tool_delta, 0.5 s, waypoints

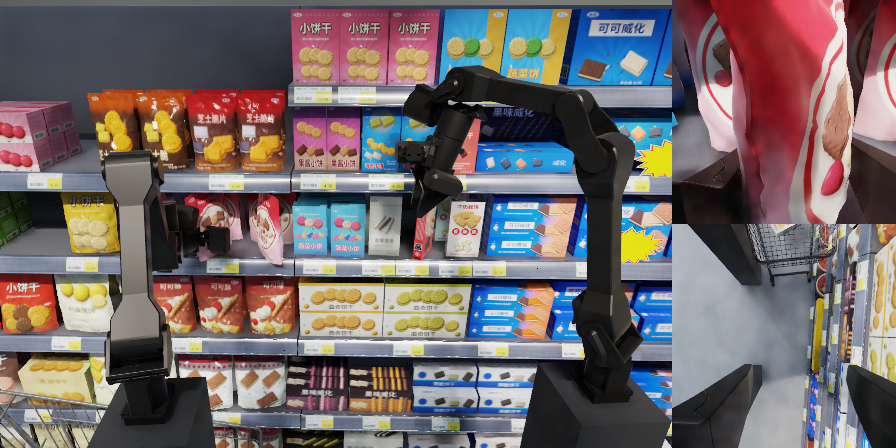R 158 316 820, -34 94 -4, -4 3 100, 50. L -327 473 1053, 22 19 96, 97 -2 -22, 39. Camera 538, 0 39 92, 100 0 0

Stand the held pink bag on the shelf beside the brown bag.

R500501499500499500499 L498500500500499500537
